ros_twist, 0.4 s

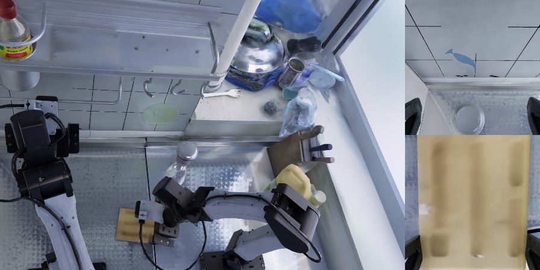R 127 -11 15, 5 36 -93, 98 -17 -1, 95. L 279 274 316, 83 0 -56, 0 -100 1, 98. Camera -228 208 1120, 49 -31 -81, -16 -95 27

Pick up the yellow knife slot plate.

right_twist: {linear: {x: -0.002, y: -0.001, z: 0.084}, angular: {x: 0.01, y: -0.01, z: 0.01}}
right_gripper: {position: 0.054}
left_twist: {linear: {x: -0.001, y: -0.005, z: 0.000}, angular: {x: 0.03, y: -0.01, z: -0.03}}
left_gripper: {position: 0.056}
